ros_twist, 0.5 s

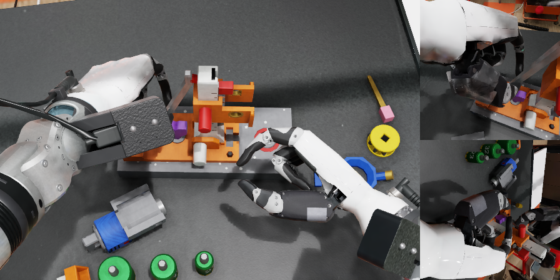R 310 -28 148, 12 96 -25, 98 -8 16, 16, tips 11 89 181, 0 120 181, -11 82 116, -28 85 117, -46 87 119. L 414 40 109, -4 -53 -85, -99 12 -3, 7, tips 6 -91 180, -4 -116 176, -16 -83 118, -33 -83 117, -51 -87 118. Camera 94 36 769, 39 -5 -92, -14 -99 0

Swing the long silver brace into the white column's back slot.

right_twist: {linear: {x: 0.000, y: 0.000, z: 0.000}, angular: {x: 0.00, y: 0.00, z: 0.00}}
right_gripper: {position: 0.022}
right_thumb: {thumb_x: 0.000, thumb_y: 0.000, thumb_z: 0.000}
right_index: {index_x: 0.000, index_y: 0.000, index_z: 0.000}
right_middle: {middle_x: 0.000, middle_y: 0.000, middle_z: 0.000}
right_ring: {ring_x: 0.000, ring_y: 0.000, ring_z: 0.000}
right_little: {little_x: 0.000, little_y: 0.000, little_z: 0.000}
left_twist: {linear: {x: -0.001, y: -0.008, z: -0.004}, angular: {x: 0.10, y: -0.02, z: 0.00}}
left_gripper: {position: 0.000}
left_thumb: {thumb_x: 0.000, thumb_y: 0.000, thumb_z: 0.000}
left_index: {index_x: 0.000, index_y: 0.000, index_z: 0.000}
left_middle: {middle_x: 0.000, middle_y: 0.000, middle_z: 0.000}
left_ring: {ring_x: 0.000, ring_y: 0.000, ring_z: 0.000}
left_little: {little_x: 0.000, little_y: 0.000, little_z: 0.000}
